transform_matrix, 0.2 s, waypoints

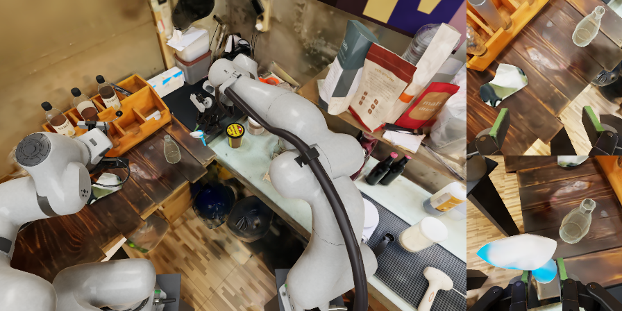R 538 75 294, -35 56 -75, 84 54 2, 29. L 344 349 384, 46 0 -89, -4 -100 -2, 86. Camera -127 -23 1100, 57 -3 -82, -4 -100 1
right matrix: -0.416 0.841 -0.346 0.538 0.628 0.540 0.560 0.075 0.658 0.016 -0.753 0.294; gripper: 0.029
left matrix: 0.887 -0.035 0.461 0.344 -0.039 -0.999 -0.002 0.349 0.460 -0.016 -0.888 0.384; gripper: 0.086

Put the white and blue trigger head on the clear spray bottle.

right matrix: -0.408 0.845 -0.347 0.534 0.627 0.535 0.565 0.100 0.663 0.013 -0.748 0.294; gripper: 0.000
